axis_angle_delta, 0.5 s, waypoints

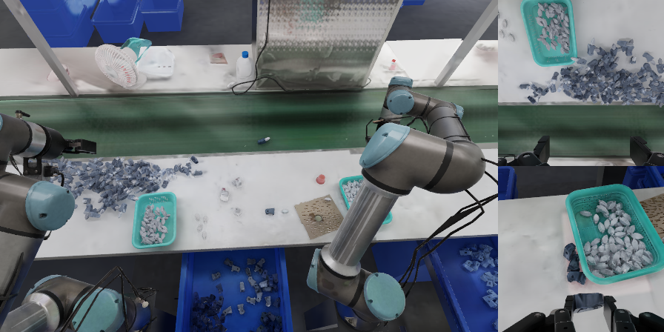R 522 -574 116, -46 7 -89, 13 99 0, 37. L 381 440 428, 48 -1 -88, 2 100 -1, 87. Camera -93 -2 1047, 54 -4 -84, -5 -100 1

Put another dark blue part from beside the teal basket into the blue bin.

right position: 0.1 17.0 0.3; rotation: 0.05 -0.31 0.95 19.1; gripper: 0.0
left gripper: 8.8
